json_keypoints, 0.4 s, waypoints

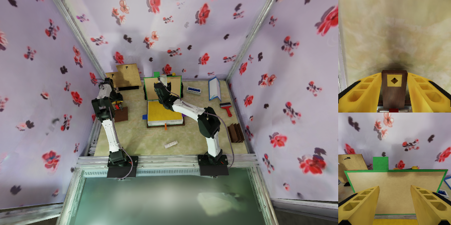R 473 31 273, 97 4 -23, 5 -100 2, 60. L 500 424 23, 14 0 -99, 21 -98 3, 46. Camera -167 -2 963, 50 -1 -86, -2 -100 0
{"right": {"points": [355.9, 26.0, 300.4, 470.7, 70.8, 271.8, 474.5, -8.9, 273.4]}, "left": {"points": [483.4, 424.9, 142.0, 507.1, 392.1, 24.3, 493.2, 456.7, 22.1]}}

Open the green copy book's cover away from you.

{"right": {"points": [356.4, 25.1, 302.5, 470.9, 71.5, 275.3, 475.5, -8.7, 276.4]}, "left": {"points": [488.1, 423.7, 137.7, 509.6, 416.5, 19.4, 505.4, 437.3, 19.2]}}
